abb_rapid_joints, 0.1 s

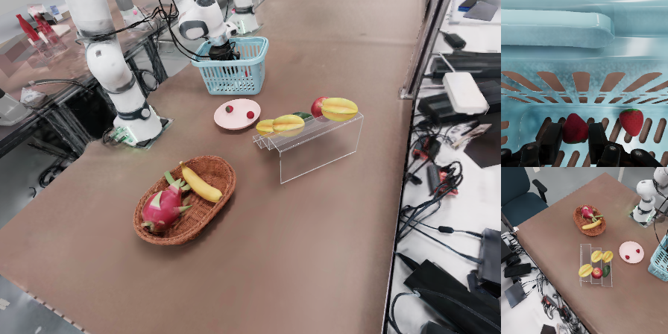R joints 49 12 20 -147 38 170 -70, 186 468 54, -7 30 -95, 98 21 0, 29. Camera 880 -591 706, -38 57 -73, 90 41 -15
MoveAbsJ [48.7,11.7,20.2,-146.9,37.9,170.2,-70.5], vmax, fine, tool0;
g_MoveTo 28.9;

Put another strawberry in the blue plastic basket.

MoveAbsJ [48.5,14.1,21.0,-146.1,38.5,171.9,-71.2], vmax, fine, tool0;
g_MoveTo 0.0;
